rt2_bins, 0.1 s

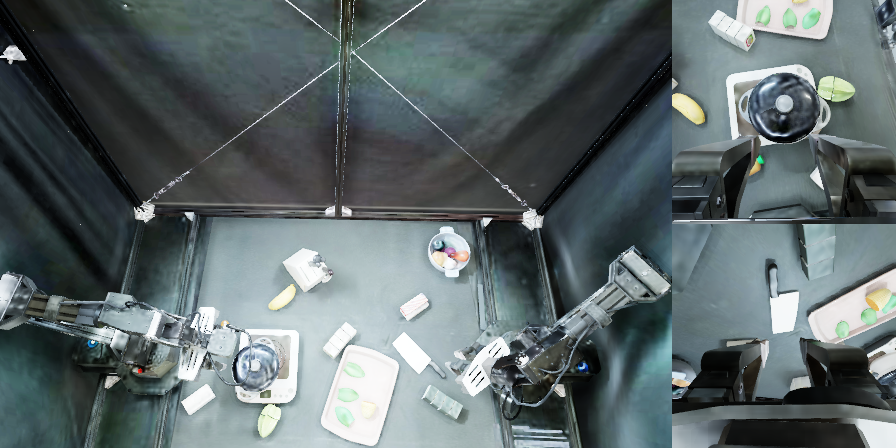R -22 -280 139, 21 43 -88, -67 72 19, 30. L -30 249 198, -8 -47 -88, -99 16 1, 42. Camera -228 13 1254, 45 -1 -89, 2 -100 1

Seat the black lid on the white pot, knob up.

0 128 128 128 128 128 128 137 128 128 128 128 128 128 82
